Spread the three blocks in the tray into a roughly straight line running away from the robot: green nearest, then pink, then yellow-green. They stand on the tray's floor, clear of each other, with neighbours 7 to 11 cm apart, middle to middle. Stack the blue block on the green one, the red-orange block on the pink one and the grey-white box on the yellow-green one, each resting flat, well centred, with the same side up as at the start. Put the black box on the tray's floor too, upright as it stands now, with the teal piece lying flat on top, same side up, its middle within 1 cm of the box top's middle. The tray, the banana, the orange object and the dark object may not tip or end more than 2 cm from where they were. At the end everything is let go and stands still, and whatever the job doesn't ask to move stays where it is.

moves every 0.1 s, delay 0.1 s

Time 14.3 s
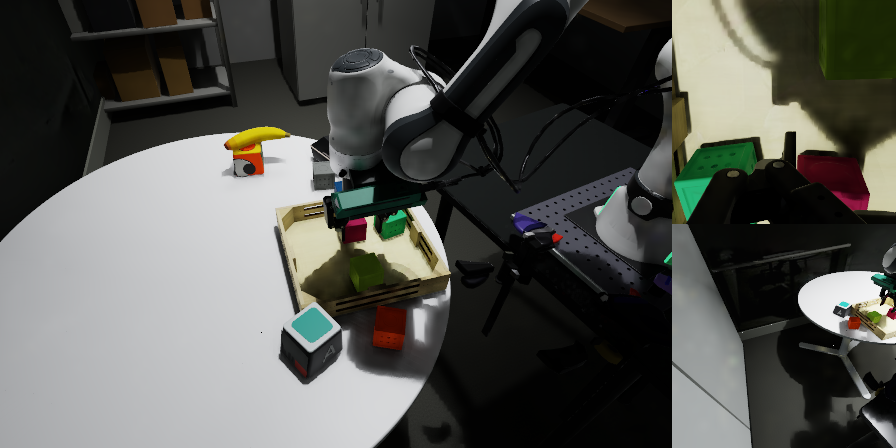C544 R511646390500600500404500471072e599506383

R504498488
R504498489501499500500
R504498484
R503499486
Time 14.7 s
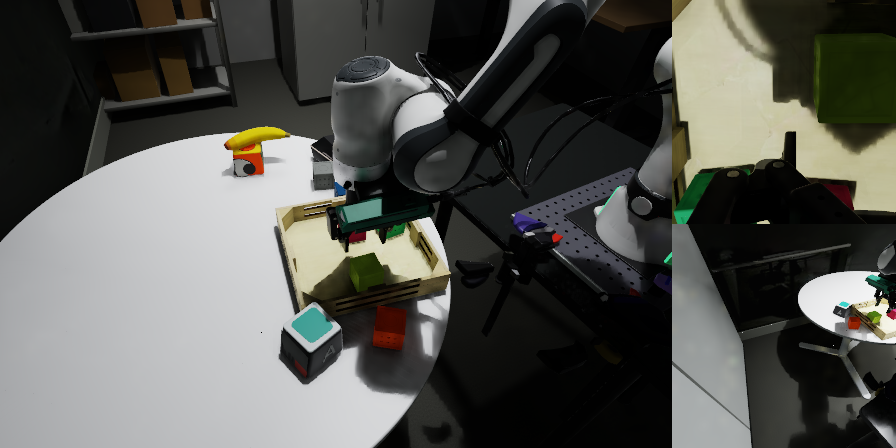C544 R513646383500600500405500470072e600505381

R502499493
R502499495
R502498493
R503498492500499500500
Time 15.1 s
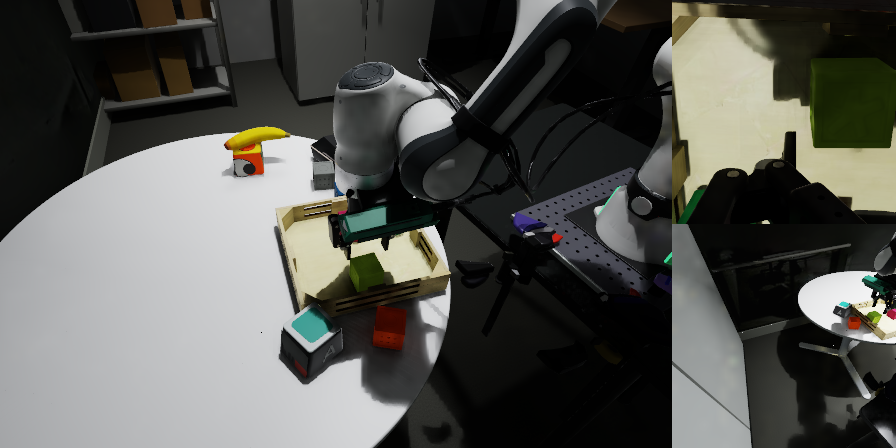C544 R513646379500600500405500470072e600505380

R503498493
R502499495
R501499497
hold
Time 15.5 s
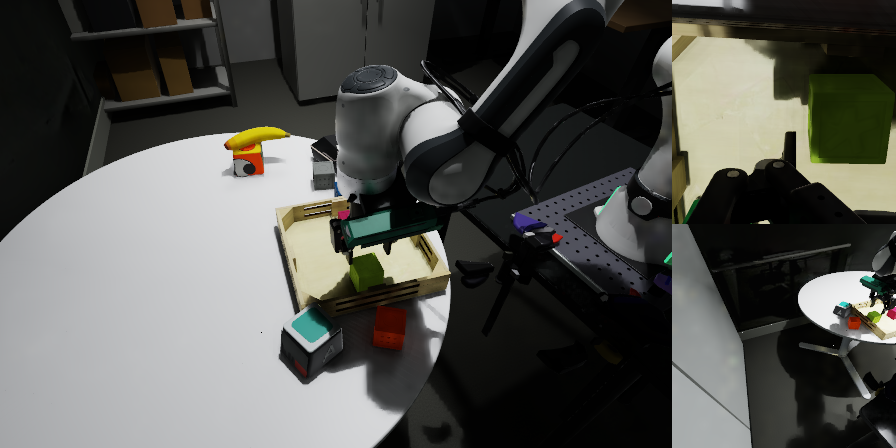C544 R514646377500600500405500469072e601505379

hold
hold
R500507500
R499513500501499500500
R498513500
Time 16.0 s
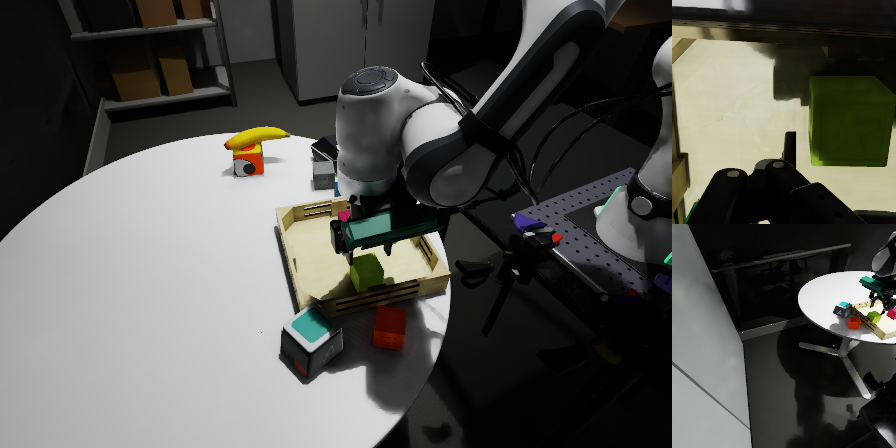C544 R514647377500600500405500469072e601505379

R498510499
R499507500
R500510500
R499510500
